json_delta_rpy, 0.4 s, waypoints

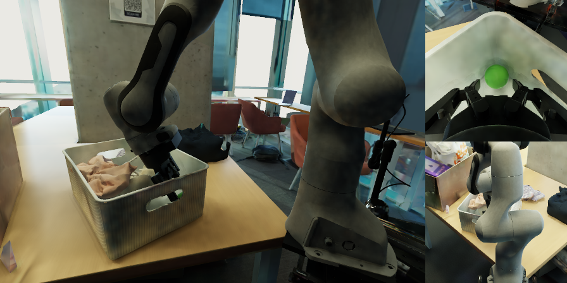R 367 59 74, -43 -23 -87, -45 89 -1, 77. Camera 17 513 415, 45 -84 -30, -87 -49 5

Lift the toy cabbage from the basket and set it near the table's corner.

{"arm": {"position": {"x": -15.9, "y": -10.7, "z": -38.1}, "rotation": {"roll": -0.1, "pitch": -0.2, "yaw": 0.1}, "grip": 0.91}}
